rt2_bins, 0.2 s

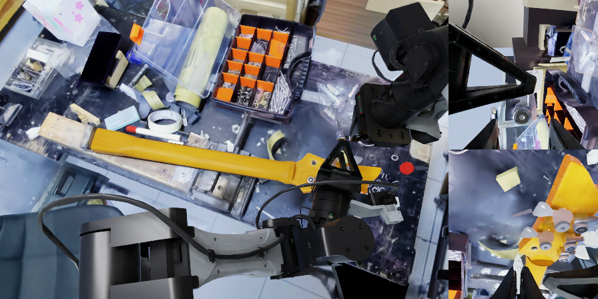R 328 -99 173, -6 22 -97, -99 -17 3, 5. L 289 -73 173, 99 -12 -10, -10 -1 -99, 37. Camera 70 40 721, 32 16 -93, 20 -97 -10

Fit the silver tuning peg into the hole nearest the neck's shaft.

0 128 128 128 128 128 128 255 133 129 128 128 128 128 155
